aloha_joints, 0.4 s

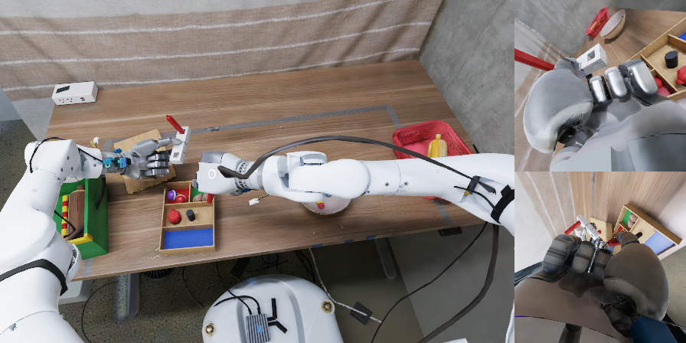R joints 6 -44 -82 -128 -59 -2 36, 465 118 203, 57 -1 -82, -39 -88 -26, 9, tips -44 -153 229, -44 -170 231, -20 -142 134, 1 -143 131, 21 -149 124. L joints -11 42 82 -38 -78 47 -54, 625 197 166, -7 -98 21, 4 -21 -98, 19, tips -63 151 217, -63 179 218, -32 149 122, -11 150 120, 9 156 113. Camera 68 86 850, 53 -10 -84, -18 -98 0
[-0.192, 0.738, 1.432, -0.663, -1.367, 0.819, -0.939, 0.20, -0.063, 0.151, 0.217, -0.063, 0.179, 0.218, -0.032, 0.149, 0.122, -0.011, 0.150, 0.120, 0.009, 0.156, 0.113, 0.106, -0.760, -1.434, -2.239, -1.028, -0.029, 0.625, 0.10, -0.044, -0.153, 0.229, -0.044, -0.170, 0.231, -0.020, -0.142, 0.134, 0.001, -0.143, 0.131, 0.021, -0.149, 0.124]

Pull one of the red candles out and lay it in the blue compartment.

[-0.192, 0.738, 1.432, -0.663, -1.367, 0.819, -0.939, 0.00, -0.063, 0.151, 0.217, -0.063, 0.179, 0.218, -0.032, 0.149, 0.122, -0.011, 0.150, 0.120, 0.009, 0.157, 0.113, -0.108, -0.688, -1.449, -2.237, -1.133, -0.345, 0.618, 0.00, -0.044, -0.152, 0.229, -0.044, -0.169, 0.230, -0.020, -0.142, 0.134, 0.001, -0.143, 0.131, 0.021, -0.149, 0.124]
